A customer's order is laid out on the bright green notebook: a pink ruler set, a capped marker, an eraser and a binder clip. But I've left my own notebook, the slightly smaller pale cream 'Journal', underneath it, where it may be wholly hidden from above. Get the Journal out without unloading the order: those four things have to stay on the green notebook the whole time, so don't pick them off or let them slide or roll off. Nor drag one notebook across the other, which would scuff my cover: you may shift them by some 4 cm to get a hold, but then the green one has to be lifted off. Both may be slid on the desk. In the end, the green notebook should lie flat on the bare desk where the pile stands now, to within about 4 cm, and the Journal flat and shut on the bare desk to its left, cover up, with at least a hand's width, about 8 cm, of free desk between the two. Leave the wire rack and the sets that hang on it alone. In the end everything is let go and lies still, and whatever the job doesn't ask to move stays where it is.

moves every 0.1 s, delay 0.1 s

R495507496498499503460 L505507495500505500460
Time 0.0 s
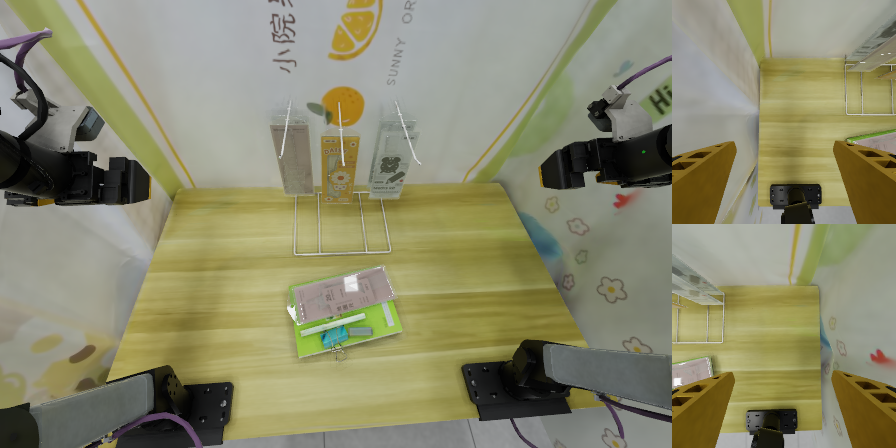C556 R602582332497587549600501506093 L414581317498588548600499506093

R489515492496497506460 L511514490501509499460
R481524486493495510466 L519522483502516499469
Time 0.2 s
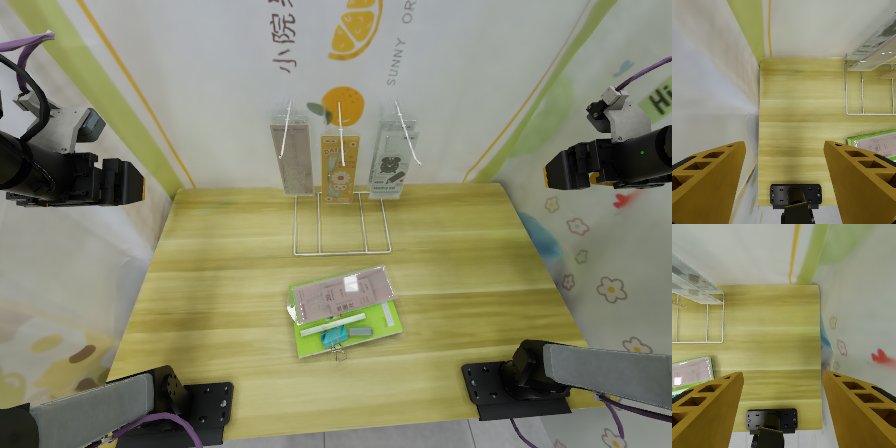C556 R601583332496588547600502506065 L415583316499589546600498506064

R474526483493494513486 L525521479505521498489
R477516485497495511493 L523512484507520499494
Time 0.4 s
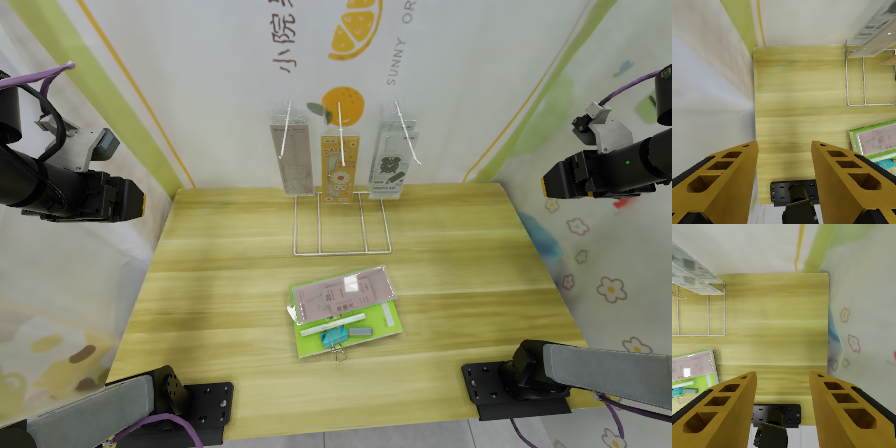C556 R600589330491591541600506507045 L417589313502590544600497500046

R474514484499495512500 L524512486507520498500
R471515484499495513500 L526516487507521498500
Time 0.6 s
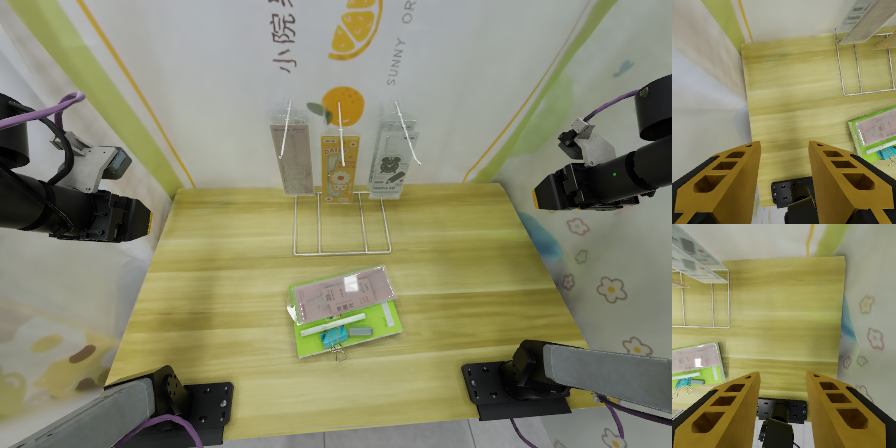C556 R597594327486592536599512509041 L420592309507589545600497491043

R471517483498495513500 L527520485506521498500
R469519484497495513500 L529521483506522498500
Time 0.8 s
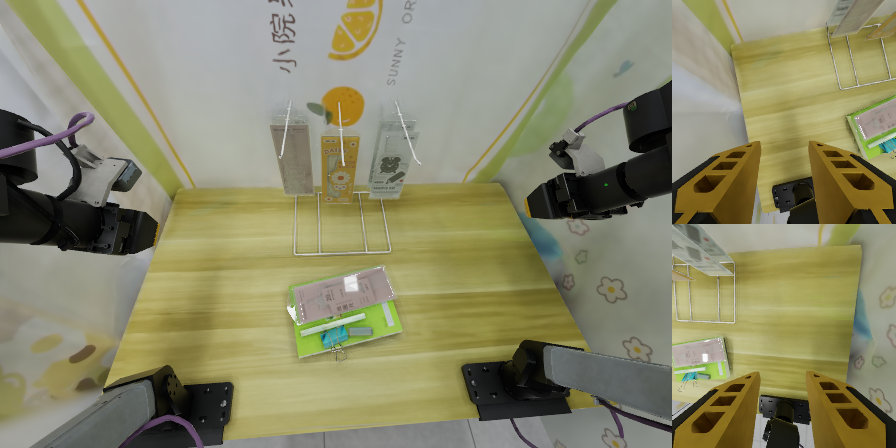C556 R593598324480592533598517511041 L422596307511589545599496484043

R469520484497495514500 L531520483507523498500
R470518485497496514500 L530519485507521497500
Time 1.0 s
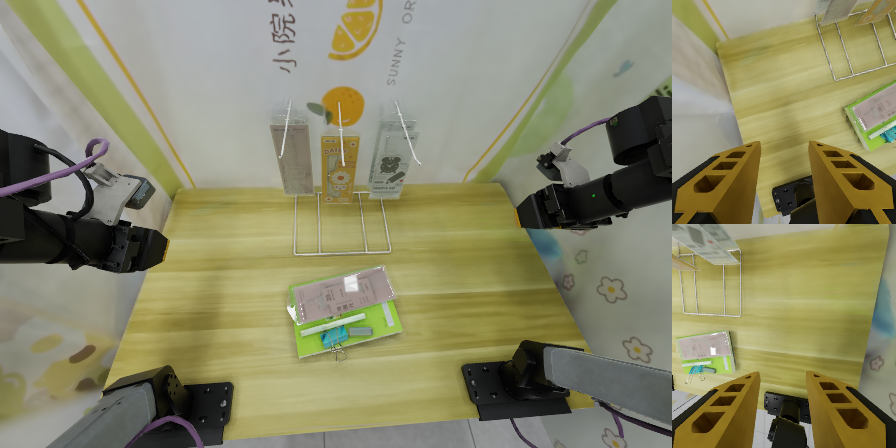C556 R589602321475592529597522512041 L426600303515588545597496475043

R470518484497496514500 L530520484506522497500
R468519484497496514500 L531521484506522497500
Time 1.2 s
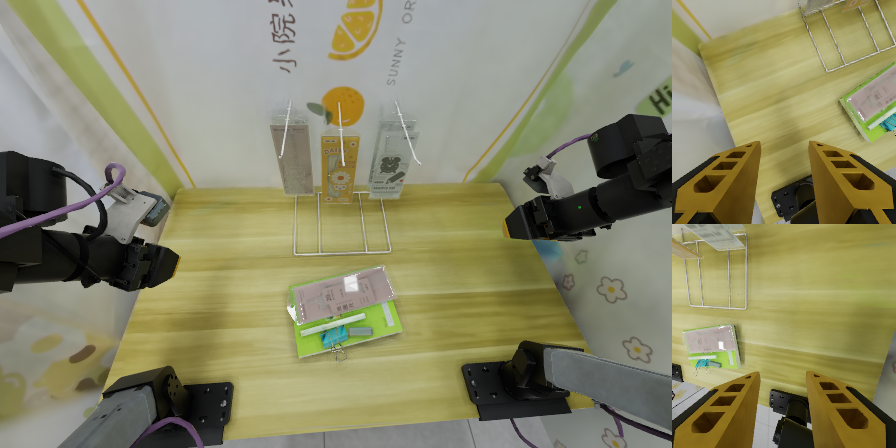C556 R586607319469592524595528513041 L429605300520587544594496466043

R469518484497496514500 L530521484506521497500
R468518484497496515500 L532521483506522496500
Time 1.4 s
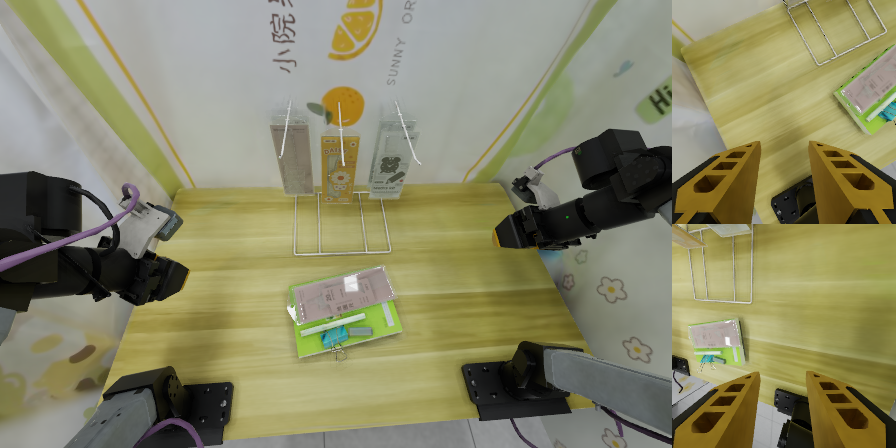C556 R582612316464591520593534514041 L433609298525587543590495457043

R468518485497496515500 L532521483506522496500
R469516485497496515500 L531520485505521496500
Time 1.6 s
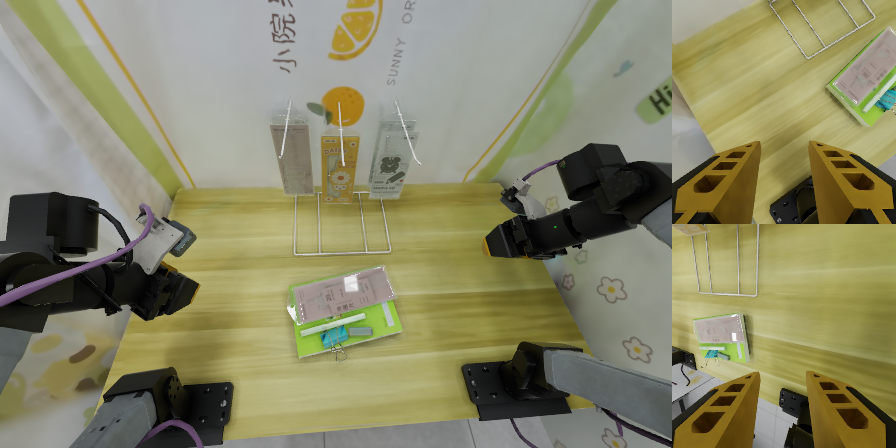C556 R578616313459590516591539515041 L437614295529586542586495449043

R468516485496496515500 L531521484505521496500
R467517485496496515500 L532522484505520496500
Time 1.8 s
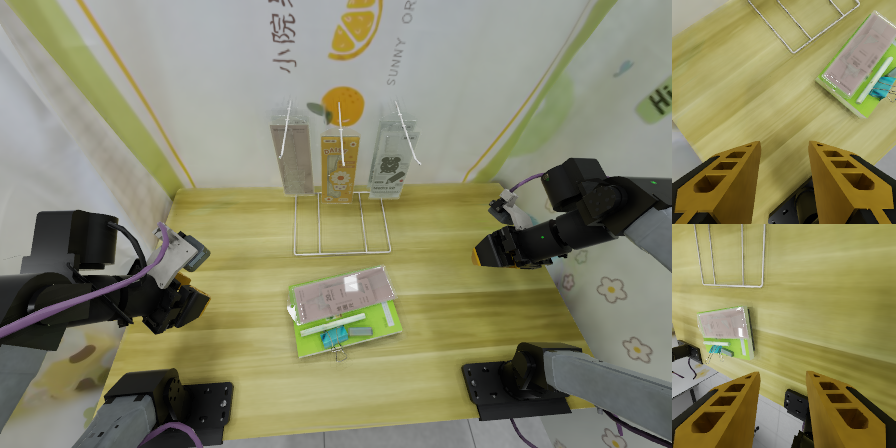C556 R574621310453588512588545516041 L441618292534586539580495441043

R468516485496496515500 L530521484505519496500
R467516485495497515500 L531521484505519495500
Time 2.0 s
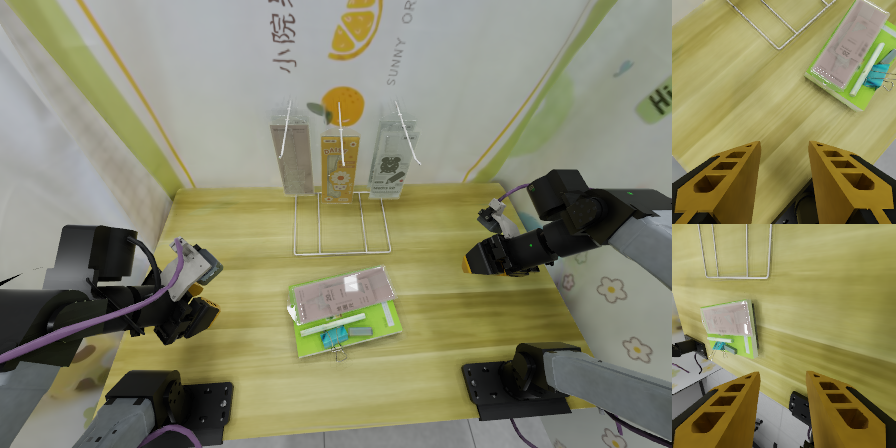C556 R570625307449586507585550516041 L446623289538585536573496432043

R466515486495497516500 L531521486505518495500
R467514487496497516500 L531520486504517495500
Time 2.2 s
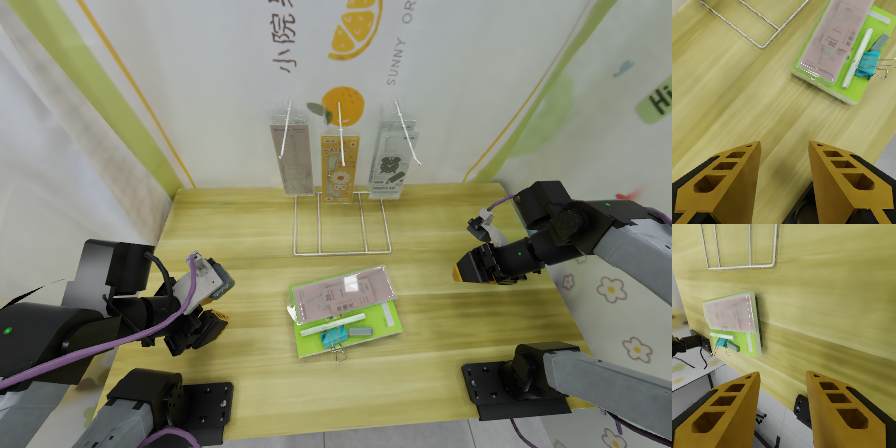C556 R566629305444583503582555516041 L450627286542584534566497425043

R466515486495497516500 L531520487503516495500
R465516487494497516500 L531521489503515495500
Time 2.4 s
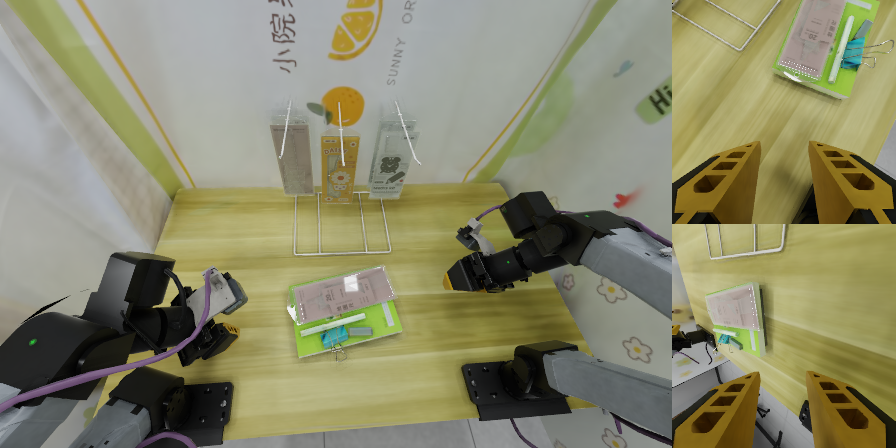C556 R561633302440580499579560516041 L454631283547583530557497418043

R466515487494497516500 L529520491504513495500
R468513489493497516500 L527518494504512496500
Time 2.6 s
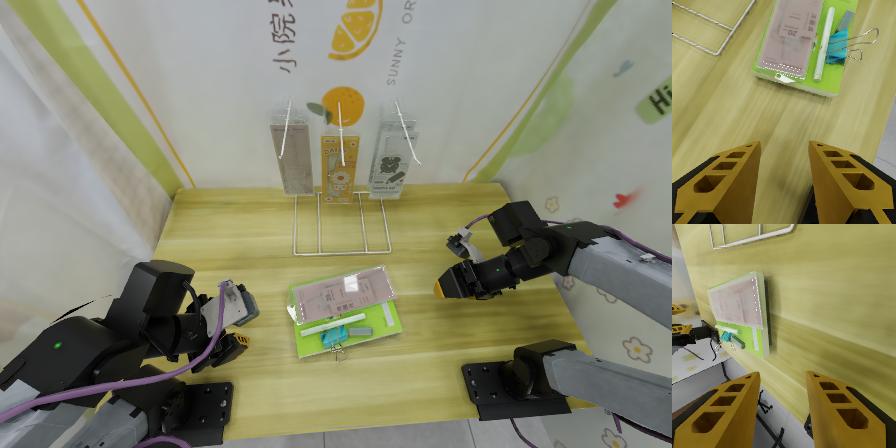C556 R557637299436576495575564516041 L459635280551582524548496412043

R470509491493498515500 L524513498505510496500
R472506493494498514500 L522511500505509496500
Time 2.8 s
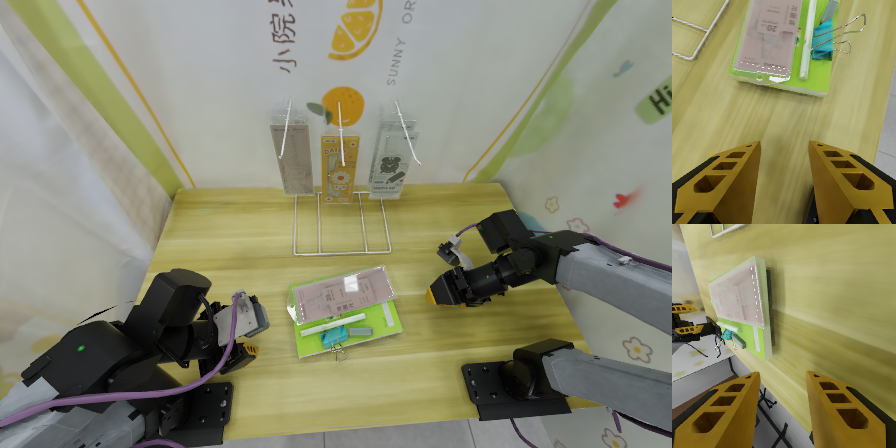C556 R553641297432573491571569515041 L463639278554582520540496409043

R476504494495498513500 L518511501504507497500
R482500496496499510500 L513506502503504498500
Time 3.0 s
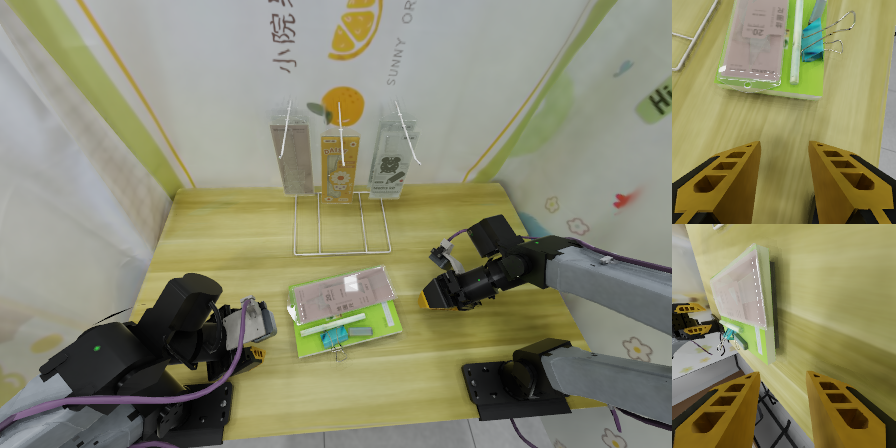C556 R550643296429569488568572514041 L466641277556581518535496406043

R484498496496499509500 L512504503503504498500
R485498495496499509500 L511503503503504498500
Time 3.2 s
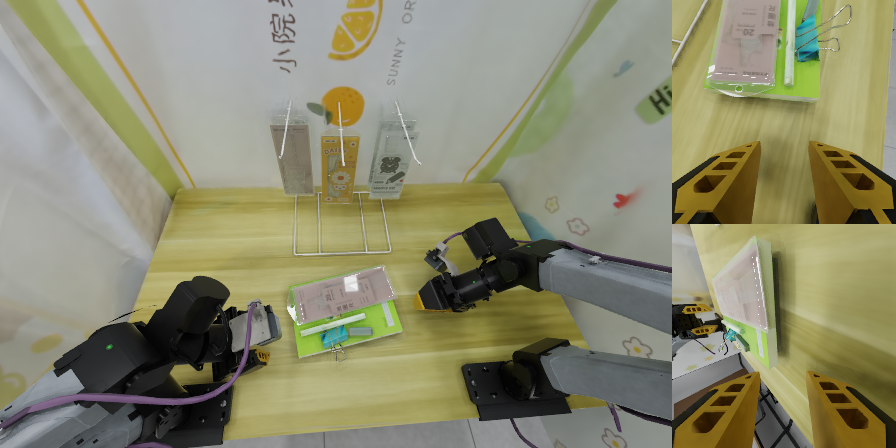C556 R548644295427567487566574513041 L468642277557580517532497405043

R486500493495498508500 L510506501502504498500
R488500492495498508500 L509506500502504499500
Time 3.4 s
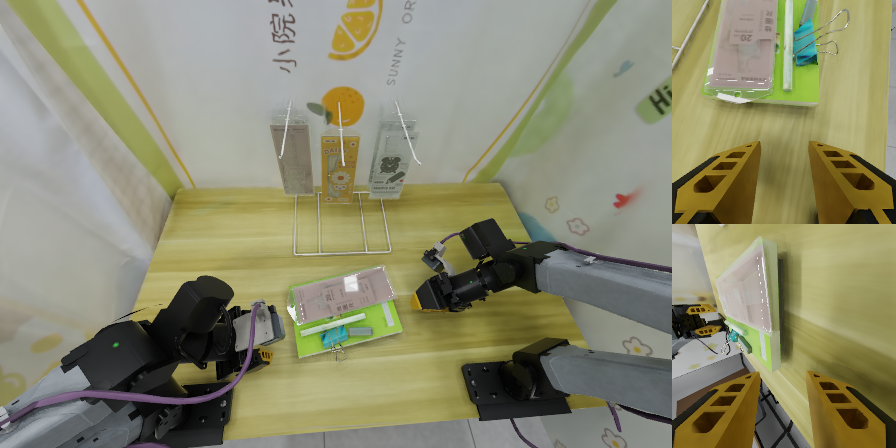C556 R546645295425565486564576513041 L470643277558580516530497405043

R488499493495498508500 L509505499502505499500
R488499493495498508500 L510504499502505498500
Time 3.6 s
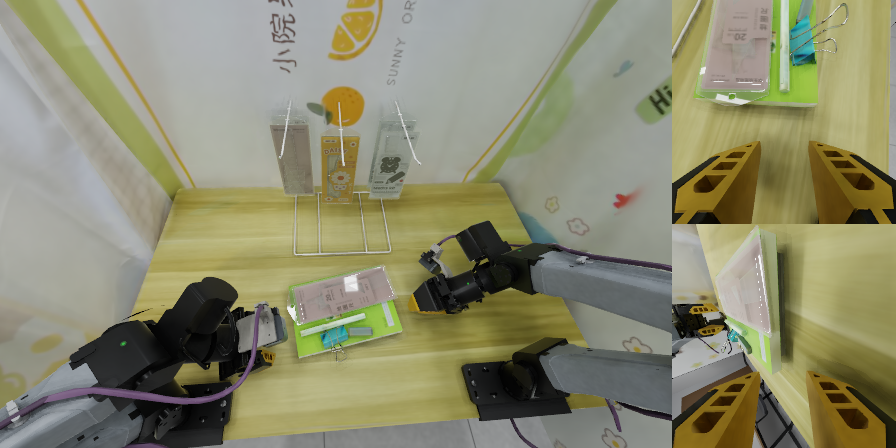C556 R545645295424564485562577512041 L471644277558580515528497404043

R489499493495498507500 L508505500502504498500
R491497494496498506500 L506503500502503499500
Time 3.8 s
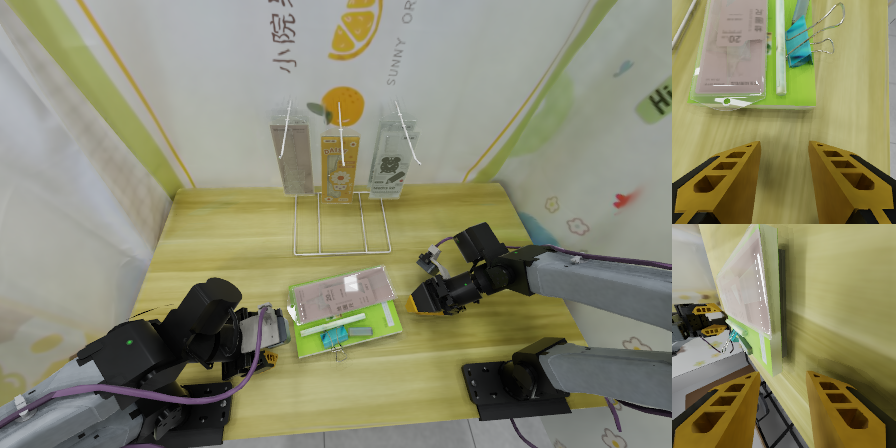C556 R544646294423562484561579512041 L472645277559580514526498403043

R493495494497499505500 L505501500502502499500
R495495494497499504500 L504499500502502499500
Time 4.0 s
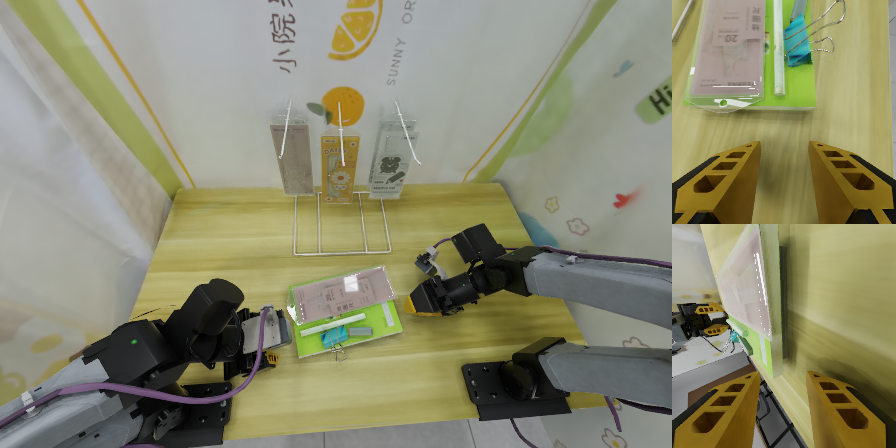C556 R543647294422561483560579512041 L473646277559580513525498403043

R496495494497499504500 L502500501
R496495494497499504500
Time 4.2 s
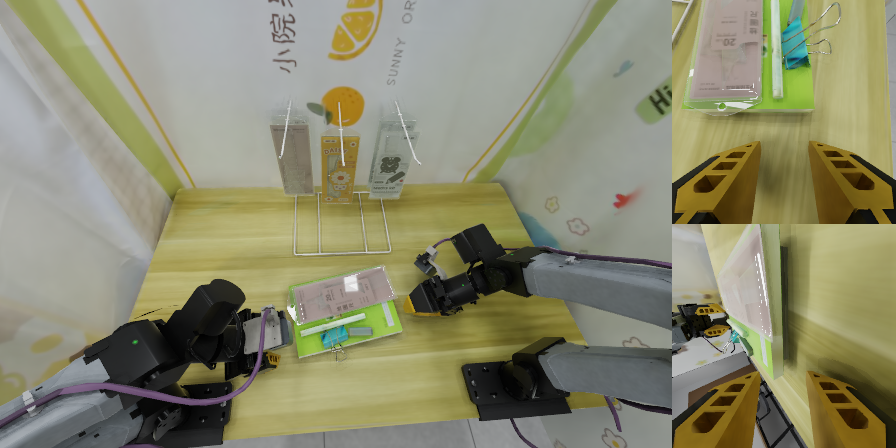C556 R543647294422561484560579511041 L473645277560579513524498403043

R496494494497499504500
R497495495497499503500
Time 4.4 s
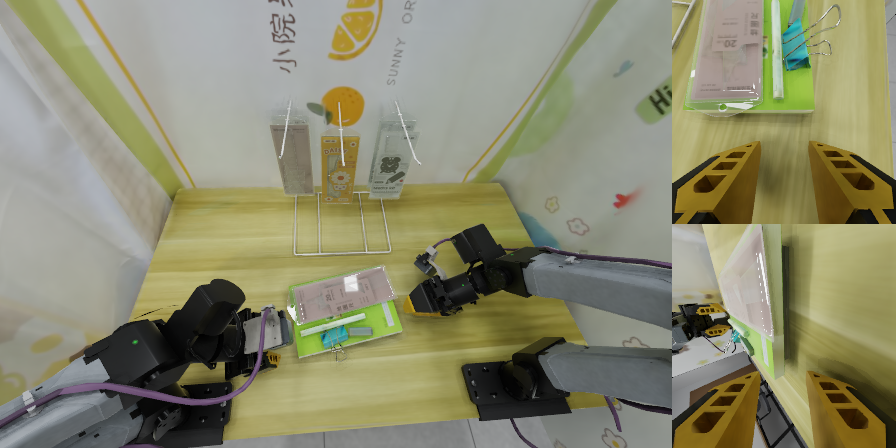C556 R543646294422560483559580511041 L473645277560579513524498403043

R498496497
R499497498
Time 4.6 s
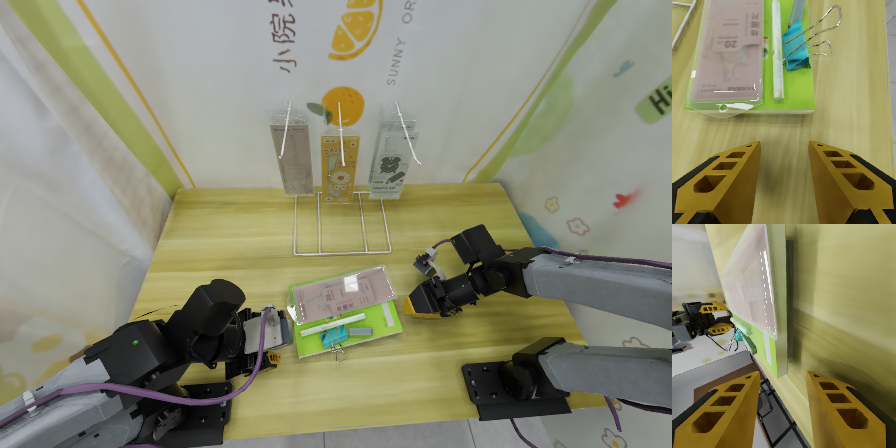C556 R542646293421558482558581510041 L473645277560579514524499403043

hold
hold
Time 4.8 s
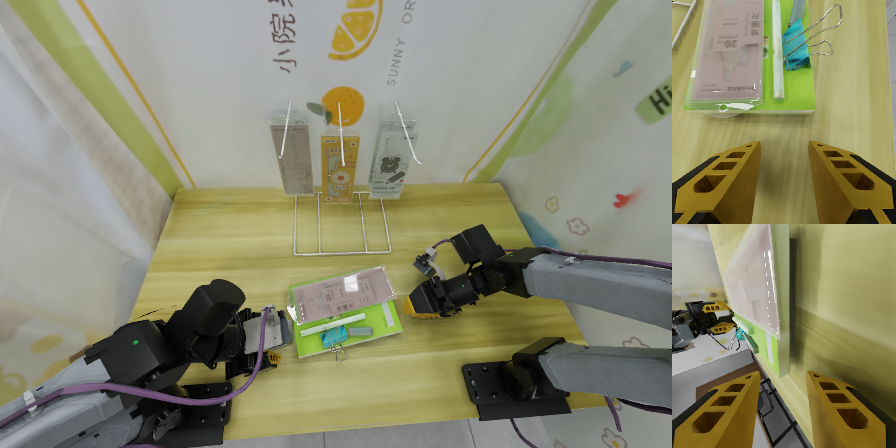C556 R542645293420558481557582510041 L473646277560579514524499403043

hold
hold
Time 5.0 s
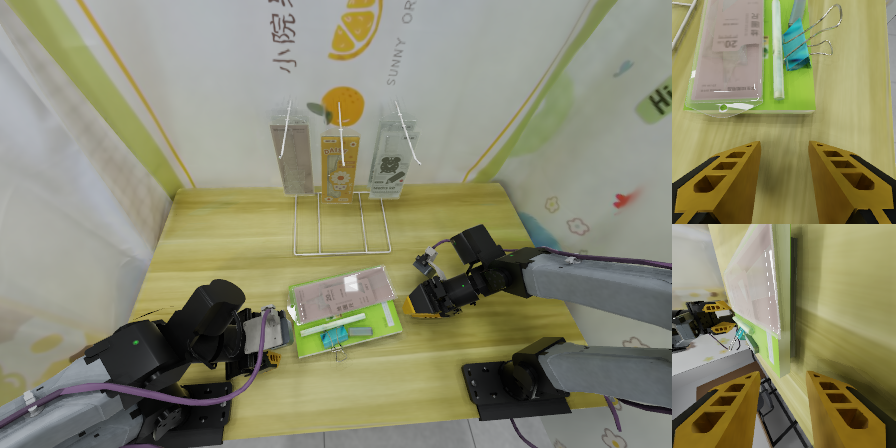C556 R542645293420557481557582510041 L473646277560579514524499403043

R493504500 L506504501
R485508499 L512508502
R479511497 L515510503
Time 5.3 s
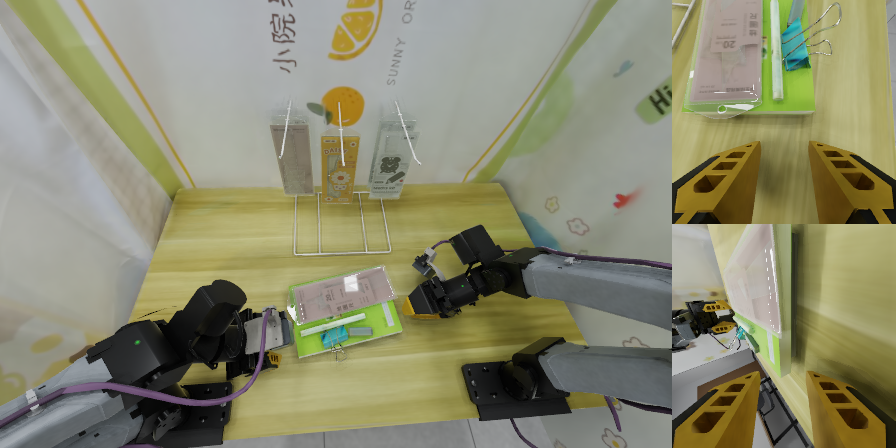C556 R541645292420557480556582510041 L474646277560579513522499402043

R477513500 L516508506
R481513505502504499500 L515502509501496497500
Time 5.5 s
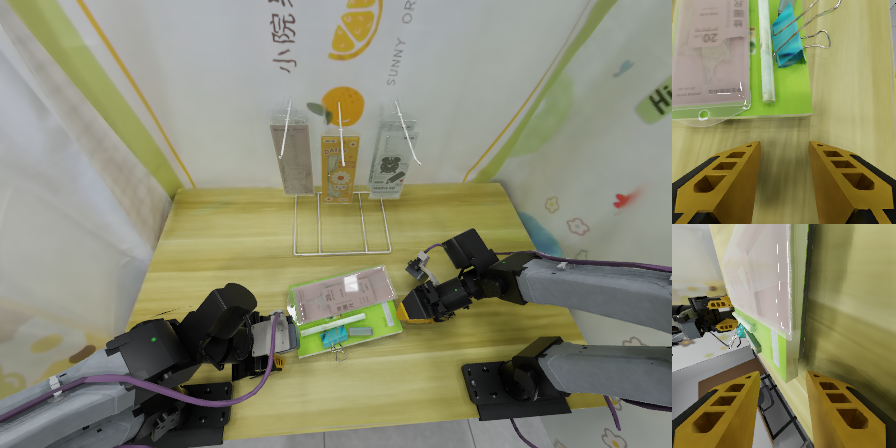C556 R537646289421556477556583510041 L476650276558581510520498402043

R485512509503505499500 L515499510501496496500
R491510512504505499500 L514497509501496496500
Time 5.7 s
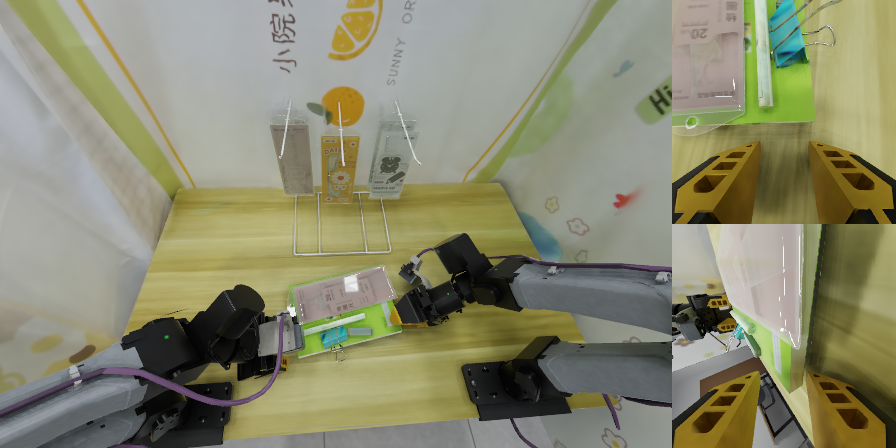C556 R534648288421556476556583509041 L478651277558581510520498402043

R495508511504504499500 L513497507501497497500
R498507511504503499500 L512495507501497498500
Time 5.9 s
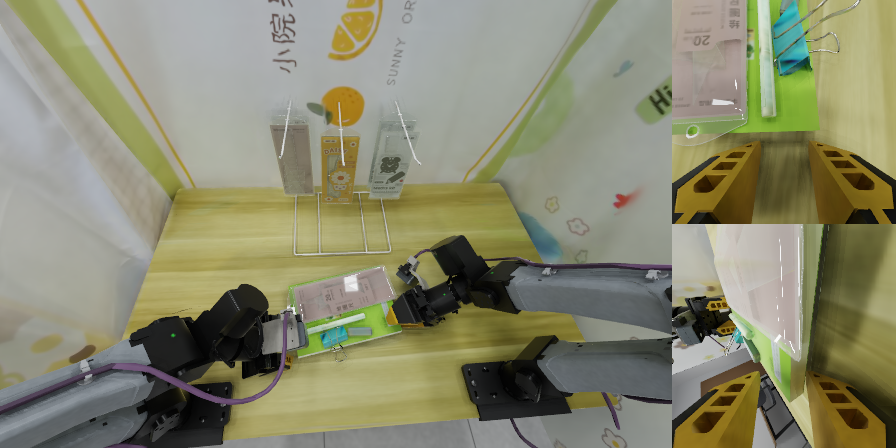C556 R533649288420556477556583509041 L479651277558581511520499402043

R499506509504503499500 L510495507500496498500
R499505508504502500500 L509494507500496498500
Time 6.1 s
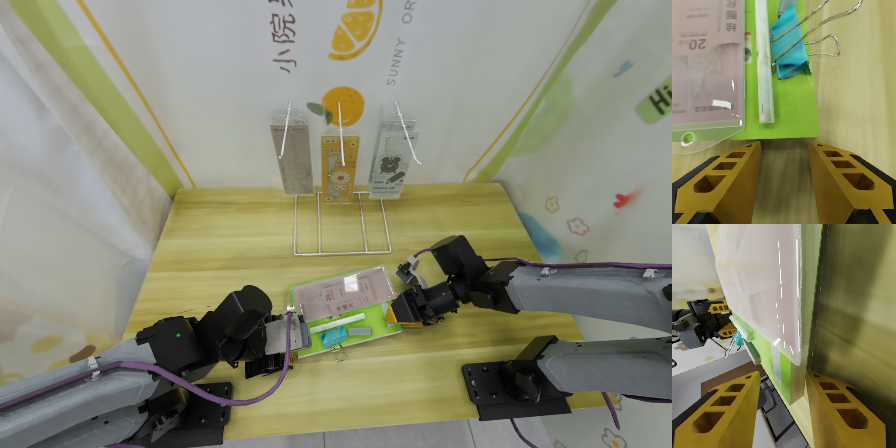C556 R533649289420556478556583508041 L480652277558581511520499402043

R500505507503502500500 L510492507500497497500
R500502507502501505500 L509491507501497497500
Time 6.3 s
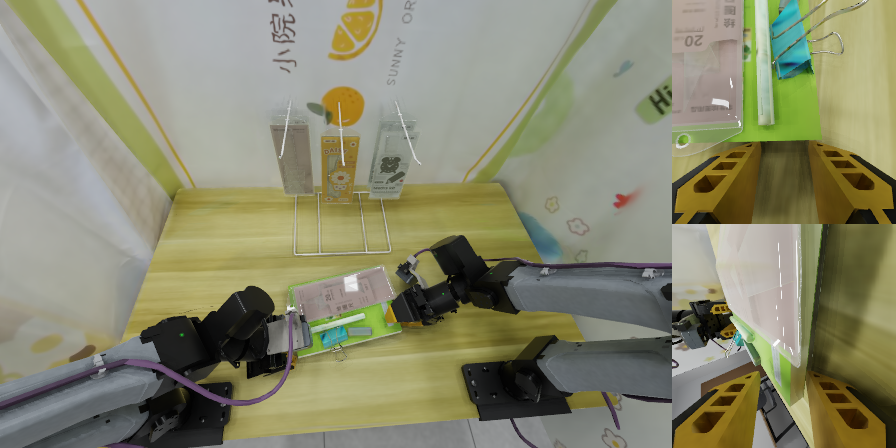C556 R533649289420556478555583508041 L480653277557581511521498402043

R501499507500500510500 L509490507501497496500
R501494504498499515500 L509489507501498496500
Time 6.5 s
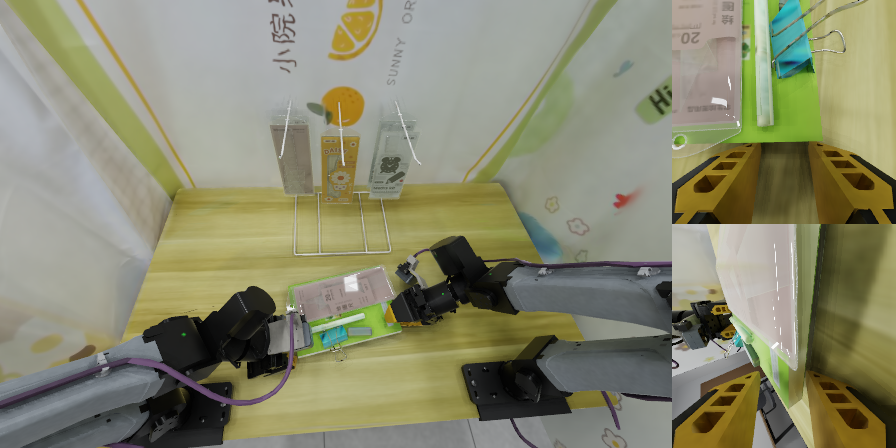C556 R533649289419554478554584508041 L481653277557582511521498402043

R501492503497497518500 L510489507501498496500
R502491501497496520500 L511489507501498496500
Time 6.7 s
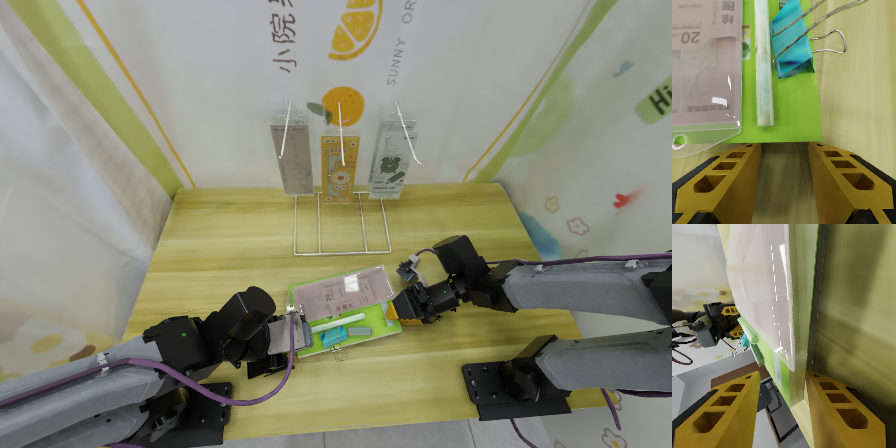C556 R533648290415548478548588505041 L481653277557582511521498402043

R501490500498496521500 L511489507501498496500
R501490499499496521500 L512488508502499496500
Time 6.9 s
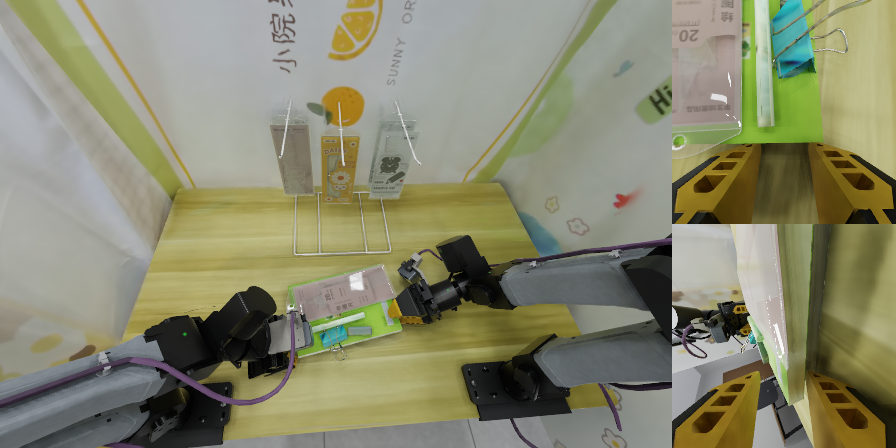C556 R533647291411538476539592501041 L481653277556582511522497403043

R501490498499496521500 L514488508502499496500
R501490499499496519500 L515488508503500496500
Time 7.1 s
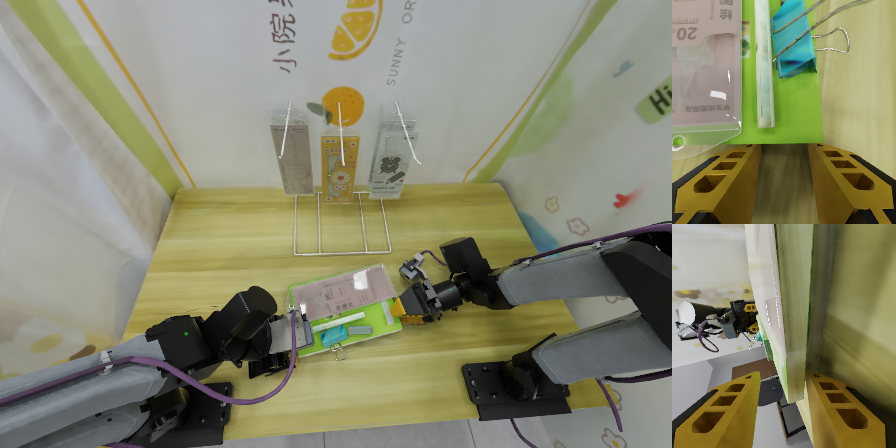C556 R534646291408529475530595500041 L481653278556582511523497403043

R501490499498496517500 L515487508503500495500
R501492499499497512500 L515486508503500494500
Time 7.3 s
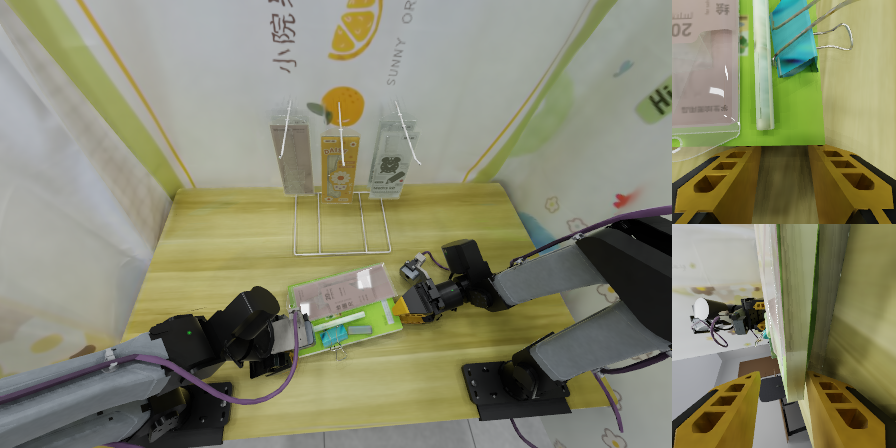C556 R534645291406521474522598500041 L481654277555583511523497403043

R500493499499497508500 L515485508503500494500
R500494499500498505500 L515485508503500494500
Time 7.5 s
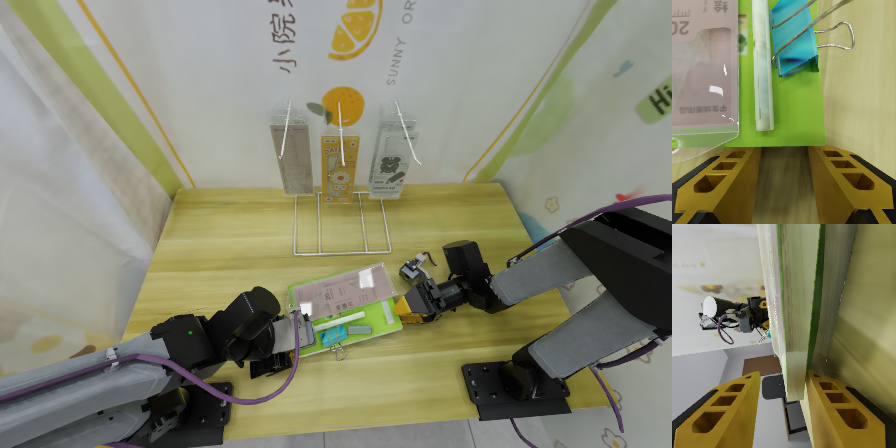C556 R534645291405516473517599499041 L481654277555583511523497403043

R500494499499498504500 L514485508503500494500
R500494498499498504500 L514485508503500494500
